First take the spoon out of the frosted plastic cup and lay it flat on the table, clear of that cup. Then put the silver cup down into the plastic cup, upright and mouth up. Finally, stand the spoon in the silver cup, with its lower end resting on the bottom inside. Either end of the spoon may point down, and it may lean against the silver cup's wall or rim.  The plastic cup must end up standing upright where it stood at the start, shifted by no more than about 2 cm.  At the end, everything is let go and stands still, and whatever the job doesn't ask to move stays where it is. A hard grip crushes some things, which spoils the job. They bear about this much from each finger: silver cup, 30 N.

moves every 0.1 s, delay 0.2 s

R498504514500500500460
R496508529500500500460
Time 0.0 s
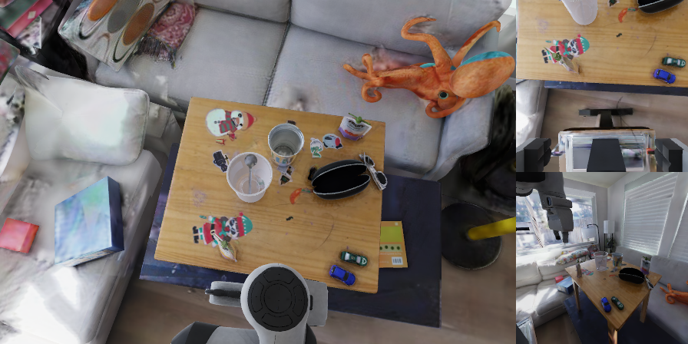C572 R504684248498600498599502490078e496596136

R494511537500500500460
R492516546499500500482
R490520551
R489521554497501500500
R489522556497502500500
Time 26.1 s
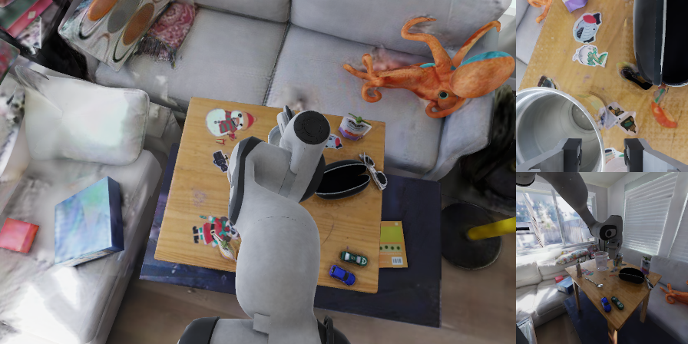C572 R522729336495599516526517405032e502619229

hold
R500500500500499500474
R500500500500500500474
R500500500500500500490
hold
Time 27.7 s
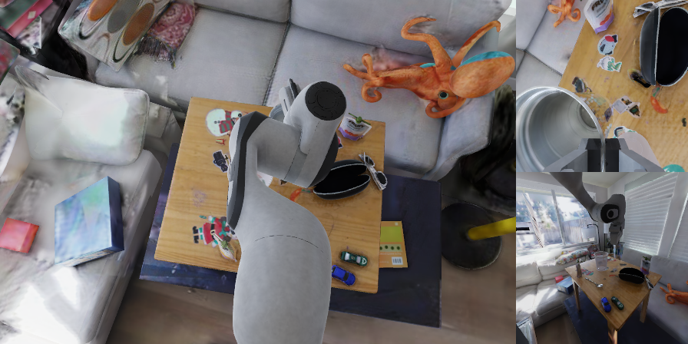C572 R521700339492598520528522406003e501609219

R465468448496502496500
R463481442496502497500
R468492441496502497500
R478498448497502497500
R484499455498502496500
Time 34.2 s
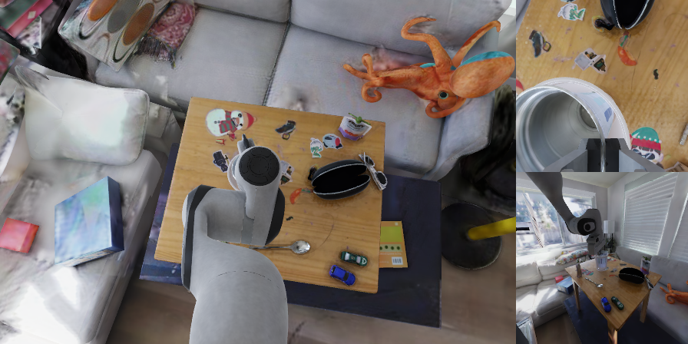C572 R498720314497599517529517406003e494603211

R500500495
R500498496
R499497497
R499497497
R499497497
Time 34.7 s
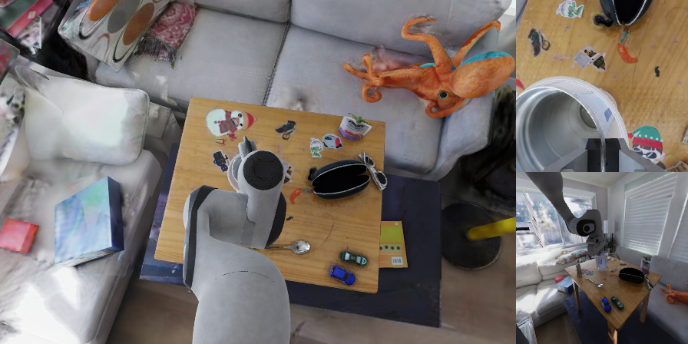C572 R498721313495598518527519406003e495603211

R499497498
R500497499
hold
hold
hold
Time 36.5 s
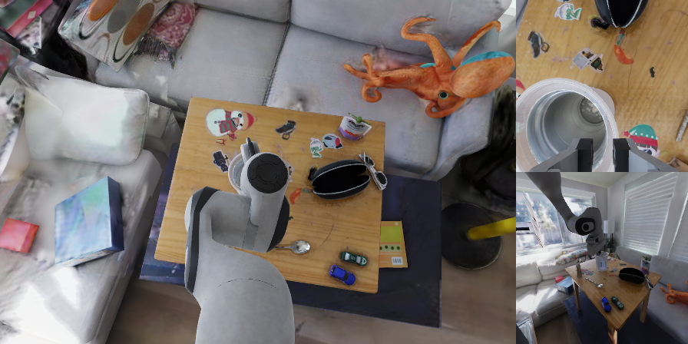C572 R502717310493598518526519405014e496601207

R528494466495504508500
R526498468495504509500
R525500468494504510500
R528501465494504511500
R525499471495503509500
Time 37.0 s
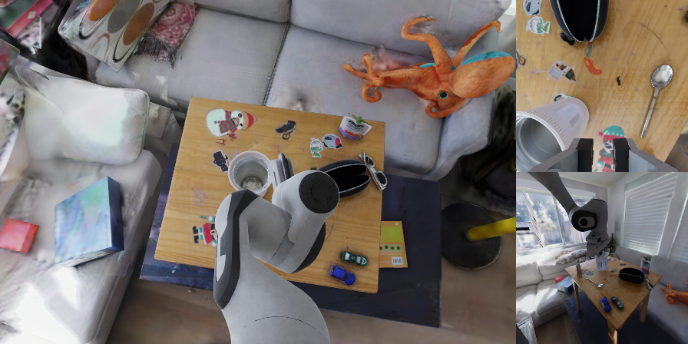C572 R514715297481597513519516403014e501597199

R526504471494504510500
R524510471493505513500
R526515469492505515500
R521513478494504511500
R517523485494504511500
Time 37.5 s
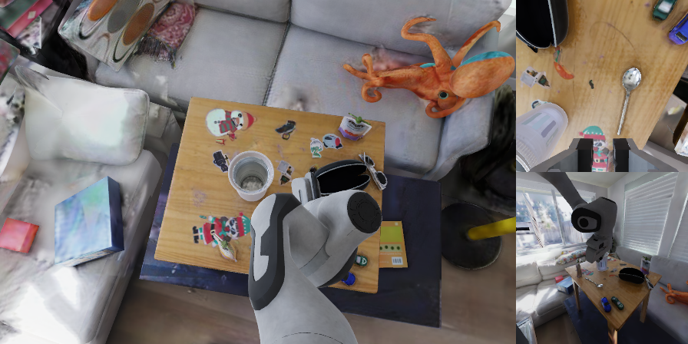C572 R524718286467594508511512401014e505596197

R512534491493505512500
R509542493492505512500
R510541497492503510500
R509537503493503509500
R508531508495502508500
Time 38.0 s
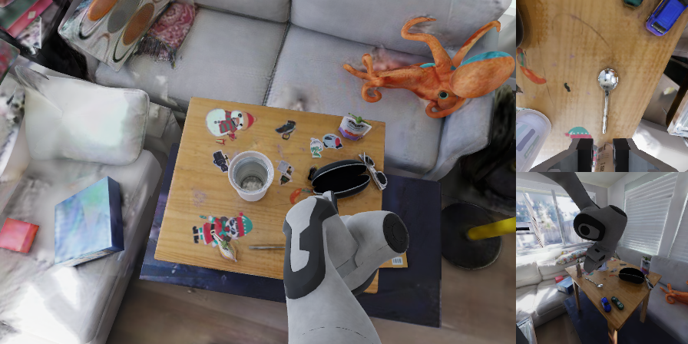C572 R527727278455589505503507400014e509598200

R506527510496502507500
R505523510496501506500
R504520509497501505500
R503517509497501505500
R503516509497501505500
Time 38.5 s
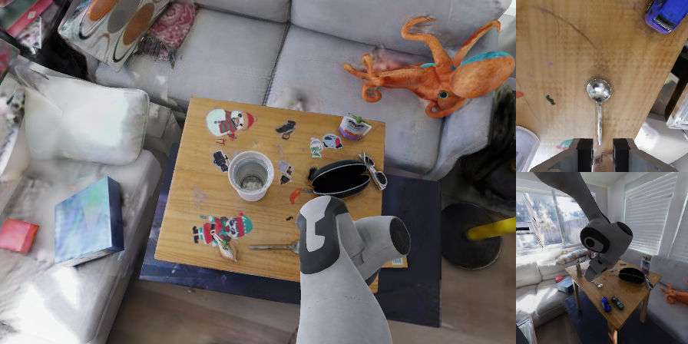C572 R529735278449586503500503400014e512603208

R503515508497500505500
R504515508497500504500
R504514508498500504500
R503512508498500503500
R503509508498500503500
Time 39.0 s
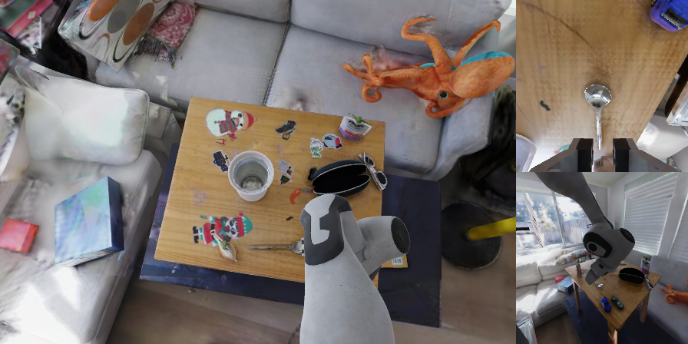C572 R529739278446584502499501400014e513605211

R503507508
R503506508
R503506508
R503506507
R502505505
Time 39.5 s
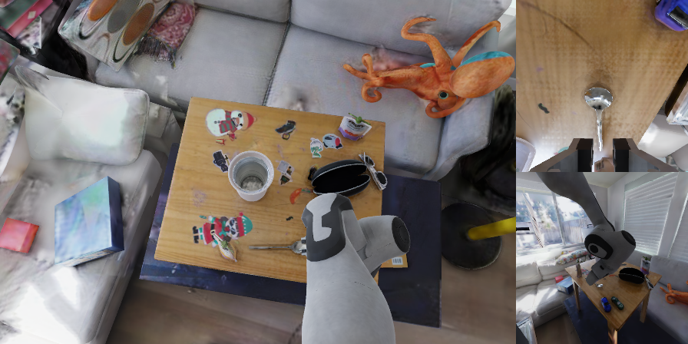C572 R529740279445583501499501400014e514607213

R501504503
hold
hold
R499497499
R500497498
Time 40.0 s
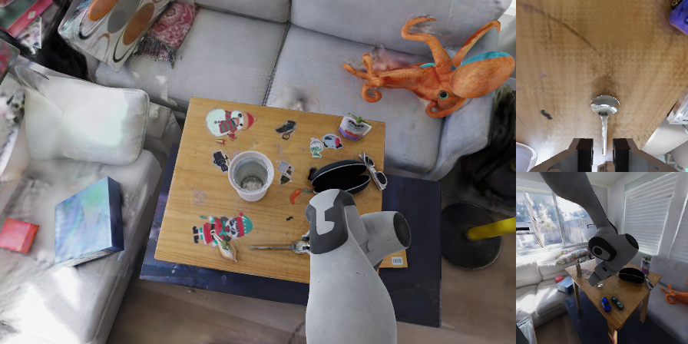C572 R529742280444583500499500400014e515609215

R500497498
R500497498
R500497498
R500497498
R500497498
R497507498501500504539
R495516497501500508539
R495520497501500510526
R497527498501499509500
R500529501501499506500
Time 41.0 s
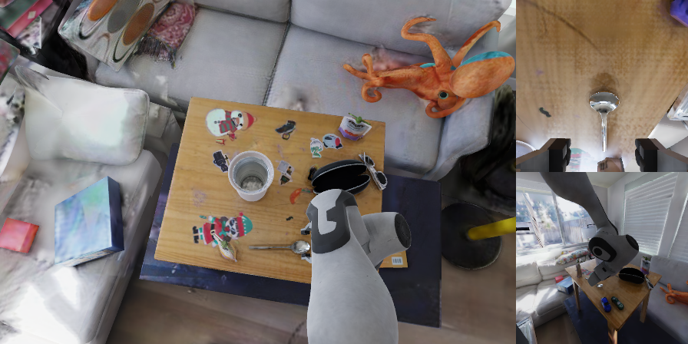C572 R528742279440580501498499400054e516610216

R500528504501499505500
R500525506502499504500
R499522506502499503500
R500520506502498503500
R500519505502498503500
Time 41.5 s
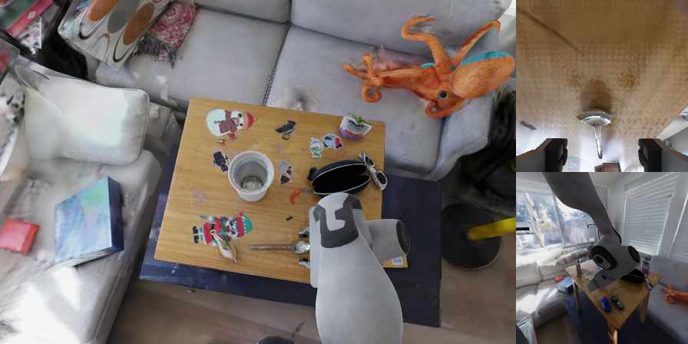C572 R528749278435576500497498400054e519614220

R500519505502499503500
R500517504502499502500
R501514504
R501512504
R501510504
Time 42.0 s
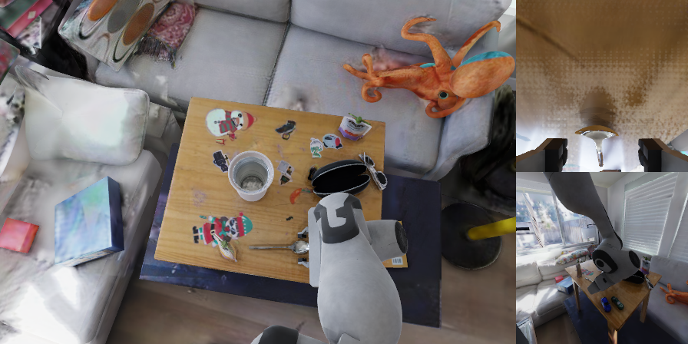C572 R527752278434575500498498400054e520616222

R501509504
R500509504
R501509503
R501507502
R501505501
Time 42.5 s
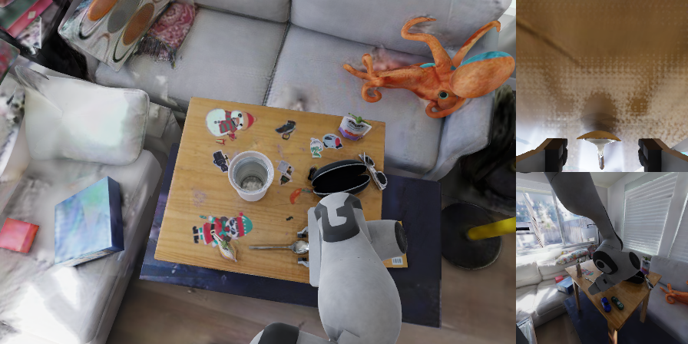C572 R527753279433575501498499400054e521617223

R500501501
hold
R499498500
R499498500
hold
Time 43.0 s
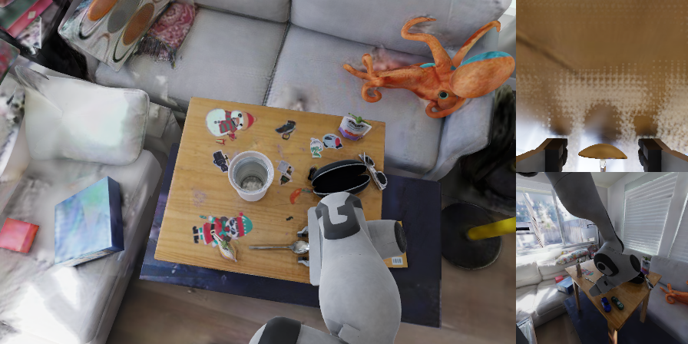C572 R528755279433574501499500400054e521619224

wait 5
R500498499500500500460
R500498499500500500460
R500498499500500500462
R500498499500500500468
R500498499500500500468
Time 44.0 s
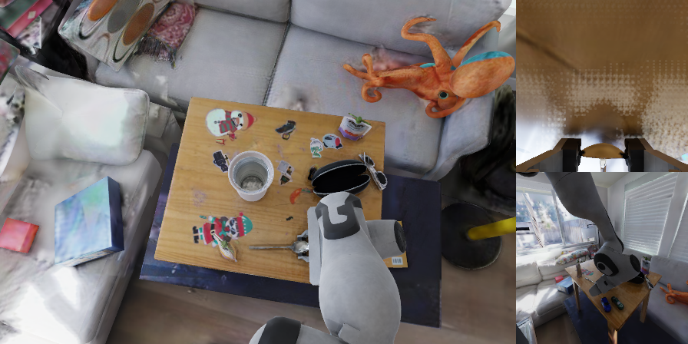C572 R527755279433574501499500400033e521619224

R500498499500500500468
R499480500500500498490
R498461502500499495490
R496442505501498488490
R492430505501496480490
R490424504501495474490
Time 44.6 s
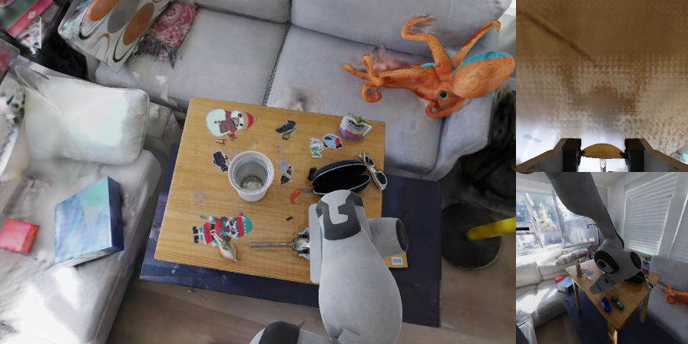C572 R528748282435576503498502400033e518614219

R488424503501495471490
R488427502502495470490
R491430502502495471490
R493434504503495471490
R494436506503495471490
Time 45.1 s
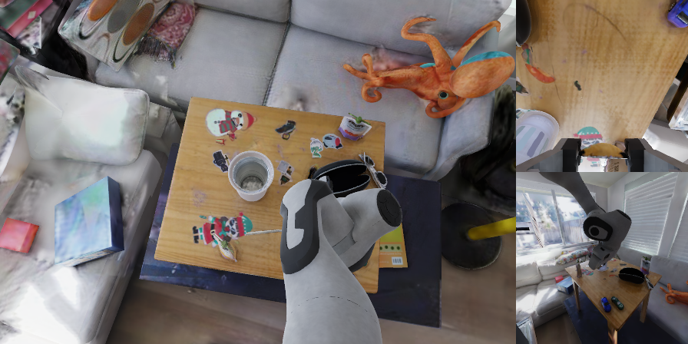C572 R524720288461592501505503400033e507599202

R493442512504496471490
R490446517504496471490
R486454525505496472490
R483459533505495472490
R480468540504495474490
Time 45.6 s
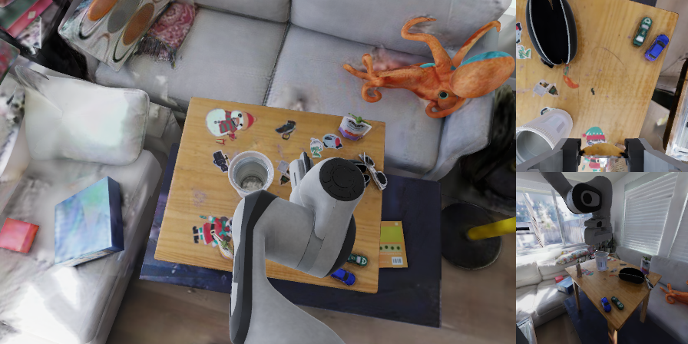C572 R520696292495600503512503401033e502593188

R479476543503495475490
R483484539501497479490
R484492543501497480490
R485498546501497481490
R485501547501498481490
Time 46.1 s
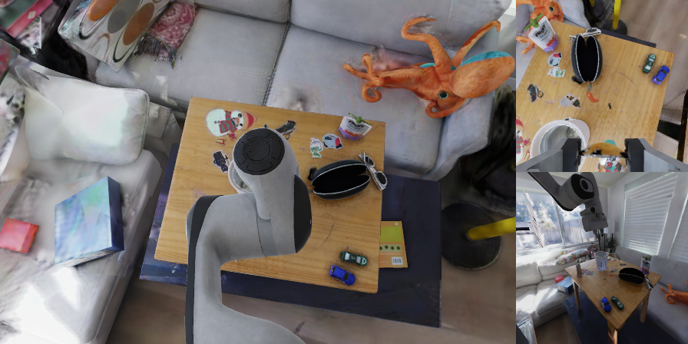C572 R512684303522597508518504402033e498593188

R487503541500498484490
R488504537500499486490
R490503533500499488490
R492502530501499489490
R493502527501499490490
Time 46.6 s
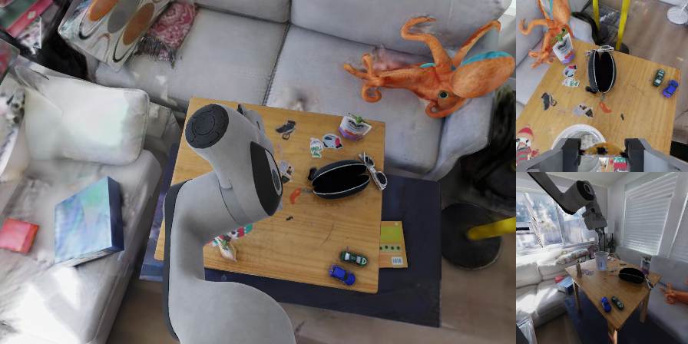C572 R507684314537593509521502402033e496596197

R494502523501499490490
R494502521501499491490
R494502520501499491490
R494502520501499492490
R495502519501499492490
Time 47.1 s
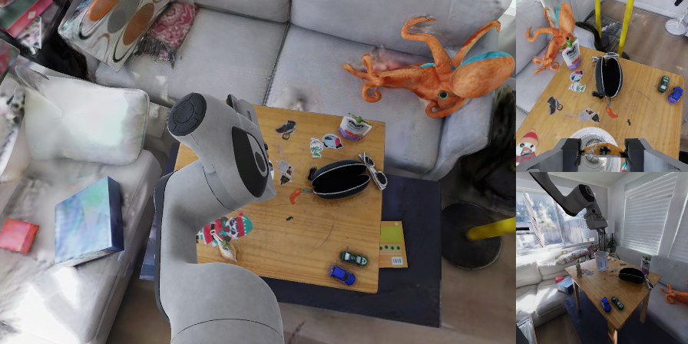C572 R504684319542590510522501402033e494598201

R496502517501499493490
R497503515501499493490
R498503513501500494490
R499503511501500495490
R499502510501500495490
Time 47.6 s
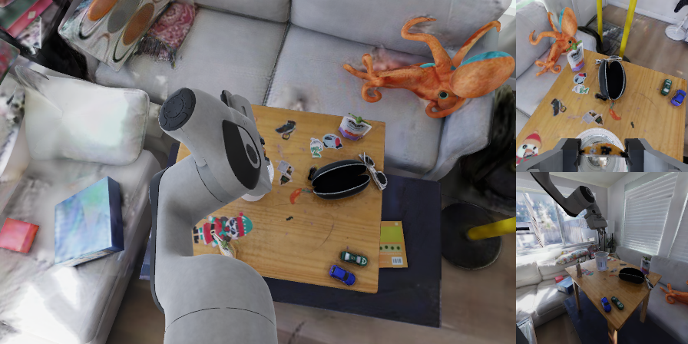C572 R503684322545589511523500403033e493599204

R499502510501500495490
R499502510501500495490
R498503509501500496490
R499503507
R500502504
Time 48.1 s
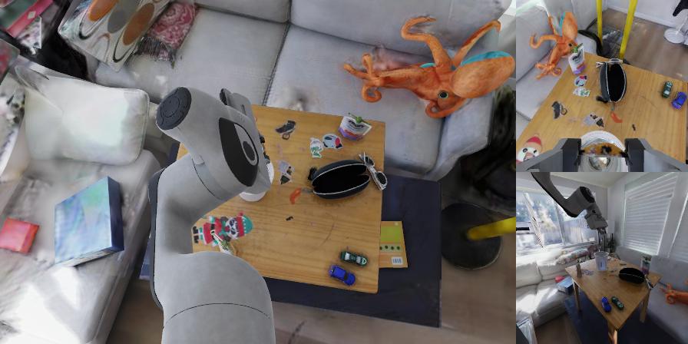C572 R503684323548587511523500403033e493600205

hold
R501498499
R501498498
R501498498
R501499498
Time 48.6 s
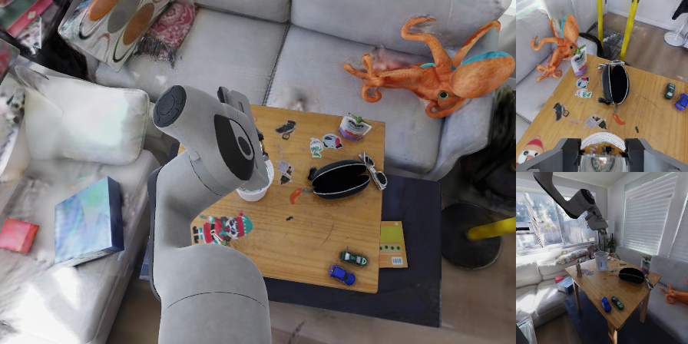C572 R503685325549586511523500403033e492601207

R501499498
R501499498
R501499498
R501499498
R501499498
R501514498
R501529498
R501532498
R500543500
R500550503
R500550504
R500553504
R499550504
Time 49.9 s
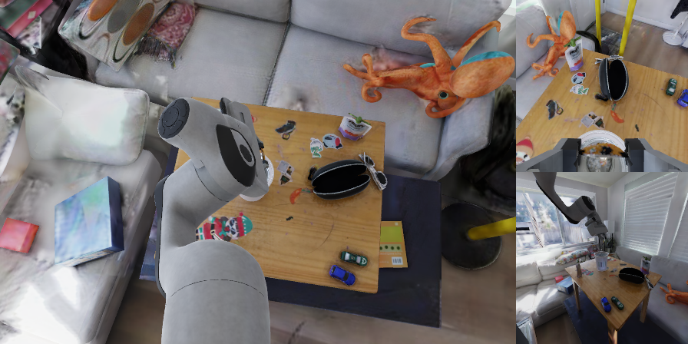C572 R503695323550586510522499402033e492603210

R499546504
R499536504
R499530504e491511513
R499526504e489509510
R499523503
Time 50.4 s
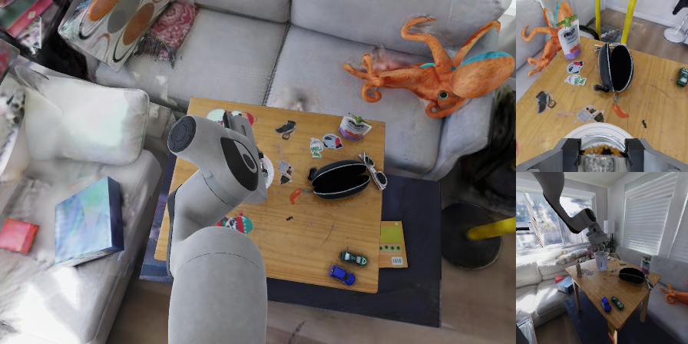C572 R503711323550586510522498402033e491607216

R496522502
R496520501
R496519501
R497518501
R497518501
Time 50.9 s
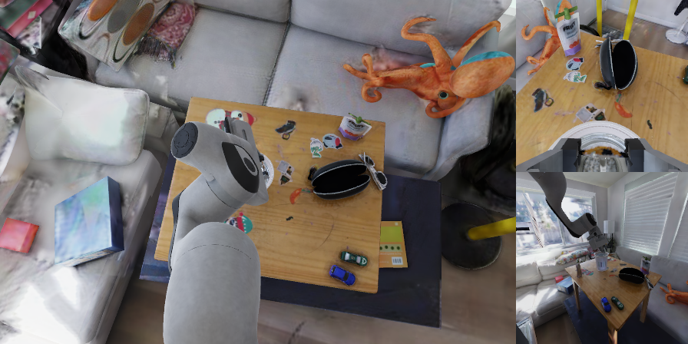C572 R504716324551586510523499403033e488609218

R497517502e487507506
R497514502e488506504
R496511501
R494510500500500503490
R495509500500500504490
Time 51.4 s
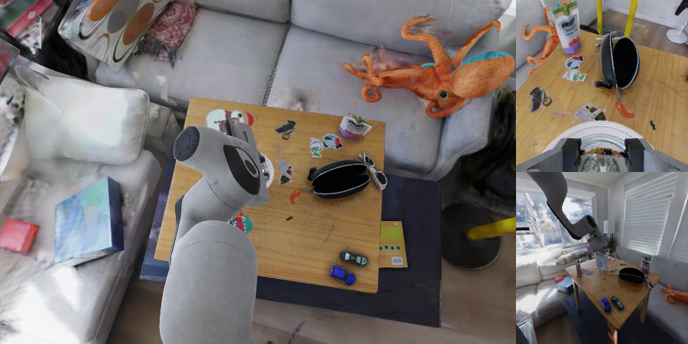C572 R504719324552585511523499403033e487611220

R496508500500500504490
R498507500500500503490
R499505500
R499503501
hold
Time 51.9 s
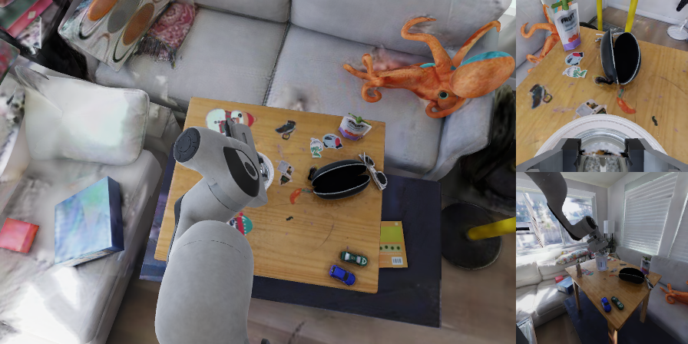C572 R503721324549586511522500402033e486611220

hold
hold
hold
hold
R500499501500500500514
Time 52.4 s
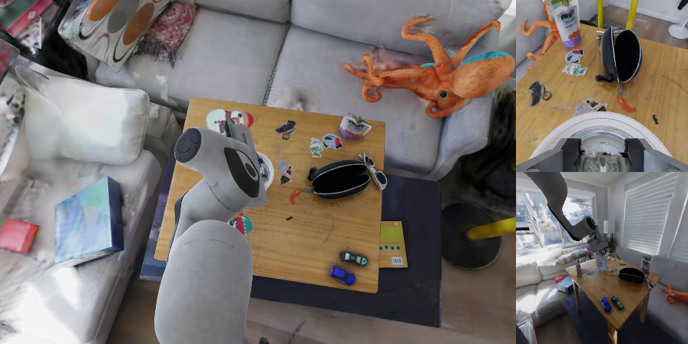C572 R503722324549587511523500403033e486612220

R500499501500500500512
R500499501500500500512
hold
hold
hold
hold
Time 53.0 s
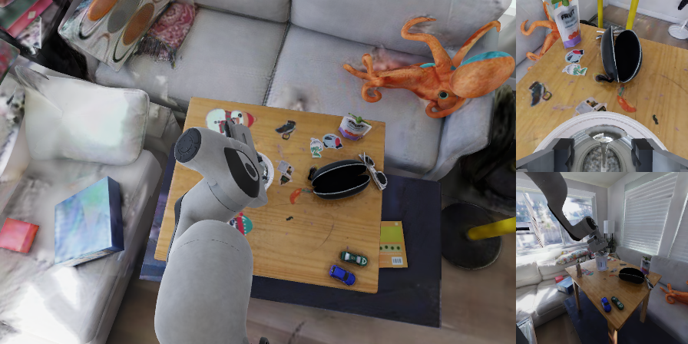C572 R503722324549587511523500403043e486612220

R497486499
R493472498
R490456496
R487444493
R486440490
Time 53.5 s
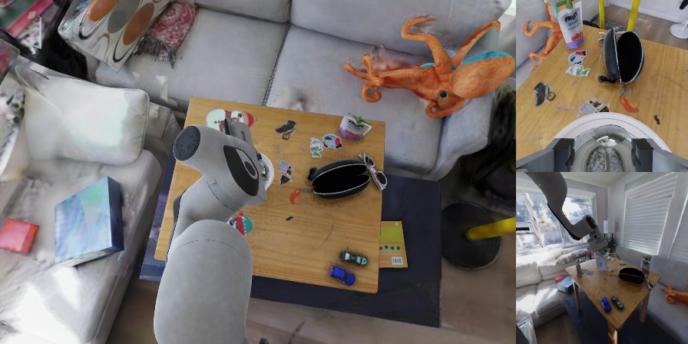C572 R502717326548587513524501403043e486610218

R486443488
R491461489
R495479490
R499493491
R500500492
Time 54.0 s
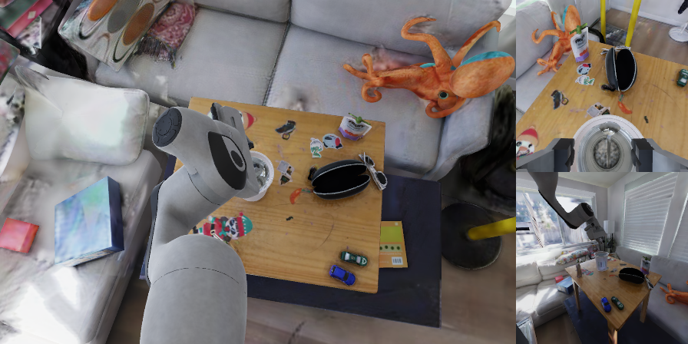C572 R497699325548587514524502403043e486604211

R500501492
R500501492
R500501494
R500500495
R501500497
